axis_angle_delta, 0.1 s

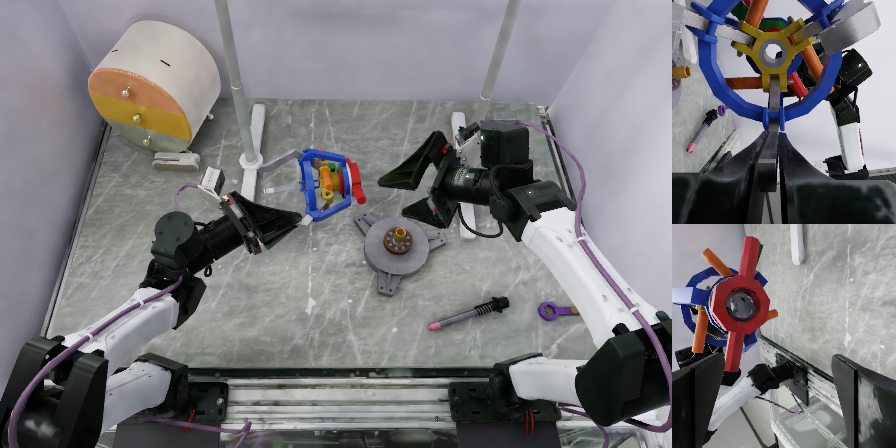R 297 -96 257, 48 72 -50, -10 -52 -85, 89. L 254 87 245, 58 -81 6, -14 -2 99, 9. Camera -175 42 954, 51 -4 -86, -1 -100 4

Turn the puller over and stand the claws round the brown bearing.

right position: 0.7 1.3 1.5; rotation: 0.94 0.28 -0.20 15.4; gripper: 9.0
left position: 0.1 0.1 -0.1; rotation: 0.57 0.28 0.77 0.6; gripper: 0.0
